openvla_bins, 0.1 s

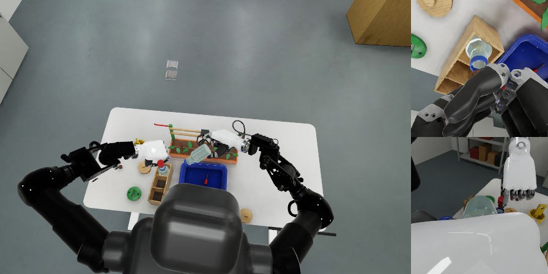R 0 54 977, -80 55 24, -46 -82 35, 49, tips -37 123 192, -34 193 197, -41 131 146, -61 134 136, -82 139 129. L -193 114 1078, 16 73 67, 91 -37 18, 28, tips 52 111 186, 56 175 196, 56 125 144, 76 130 135, 97 134 126. Camera 1180, 2 -44 -90

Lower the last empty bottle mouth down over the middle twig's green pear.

128 120 130 143 149 114 1 128 128 128 128 128 128 128 128 128 128 128 128 128 128 128 128 128 128 128 128 128 0 128 128 128 128 128 128 128 128 128 128 128 128 128 128 128
